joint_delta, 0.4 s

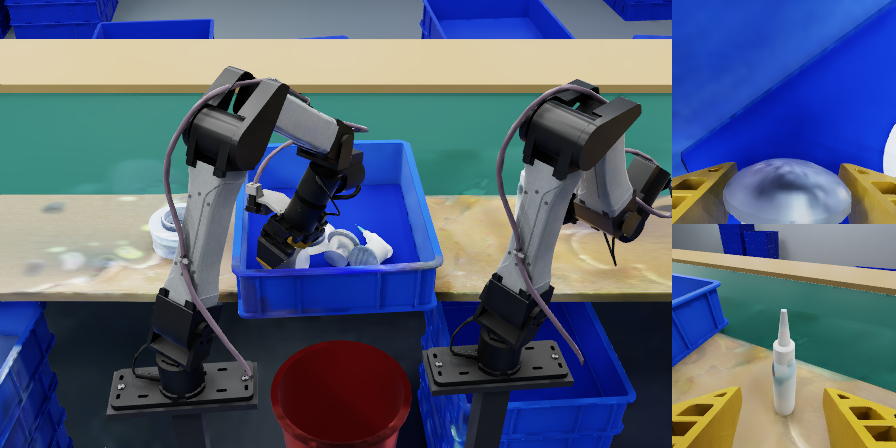R joints -55 98 34 25 -71 -38, 312 -400 118, 92 33 -20, 34 -94 1, 49. L joints -40 116 76 -68 -19 -96, 260 84 36, 0 43 -90, 80 -54 -26, 62. Camera -766 83 857, 80 -8 -59, -9 -100 0

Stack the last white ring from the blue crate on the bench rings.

R500500500500500500499 L493484483502510481518
